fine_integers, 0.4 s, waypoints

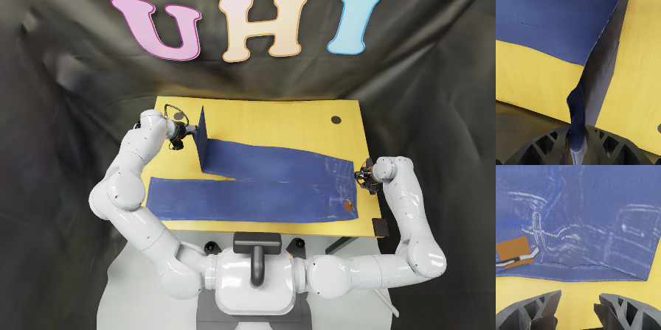R 425 -469 173, 25 7 -97, 97 3 25, 30. L 577 277 282, 48 -33 -81, 1 93 -37, 9. Camera -94 22 1266, 47 1 -88, 3 -100 1
42495,-46850,17251,20722,21503,3360,3020,57679,27742,28218,-1140,25945,-5051,938

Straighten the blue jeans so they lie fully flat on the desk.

42491,-46824,17250,20706,21502,3380,3144,58074,33020,27770,-804,25846,-4561,0
